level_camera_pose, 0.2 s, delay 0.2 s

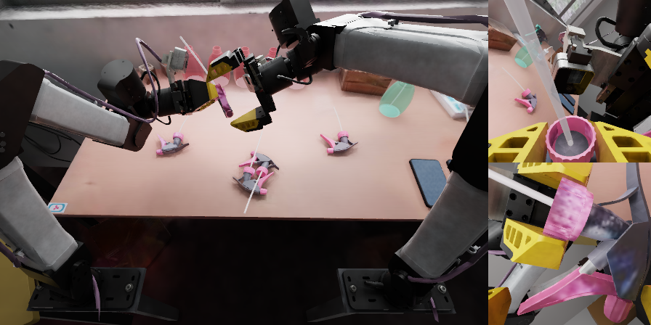R -38 314 379, -89 42 -15, 45 83 -32, 94. L -59 335 433, 98 -8 19, 8 -71 -70, 31. Camera 558, 0 81 59, 100 0 0
R490579345411542485545583468094 L485584358598492519508429430031

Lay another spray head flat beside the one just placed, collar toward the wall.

R490579345411542485545583468054 L485584358598492519508429430000
